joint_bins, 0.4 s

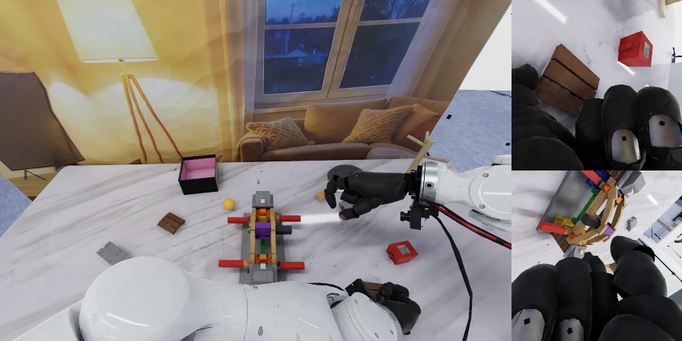R joints 0 -22 -27 -93 26 -30 12, 442 -175 235, -37 66 -65, -93 -26 26, 20, tips -53 -115 189, -42 -143 198, -50 -116 104, -25 -109 113, -14 -106 107. L joints 35 -106 24 -60 101 -9 -13, 338 -300 27, 66 -9 -75, -14 -99 0, 65, tips -41 97 214, -24 172 218, -23 116 122, -2 109 119, 11 106 112. Camera 164 -9 619, 72 1 -69, 0 -100 -2

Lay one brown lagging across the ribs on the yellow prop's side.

128 128 128 128 128 128 128 61 128 128 128 128 128 128 128 128 128 128 128 128 128 128 128 123 134 125 114 127 125 123 62 128 128 128 129 127 128 128 128 128 128 128 128 128 128 128
